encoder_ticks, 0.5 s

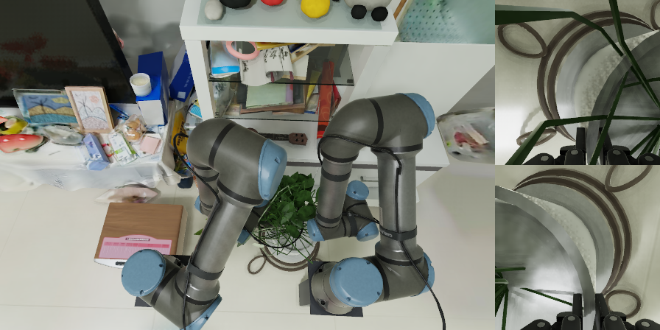R joints -78 -141 -152 16 106 6, 252 -287 240, -15 23 -96, 7 -97 -24, 14. L joints -120 -138 -138 9 76 -33, 240 -88 240, -6 -25 -97, 7 -97 24, 15. Camera -87 2 1426, 47 2 -88, 4 -100 0
1161,444,315,2231,3251,2114,14,688,477,478,2145,2913,1668,15

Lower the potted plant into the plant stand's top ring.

1160,425,322,2245,3253,2114,0,687,461,481,2156,2911,1668,0
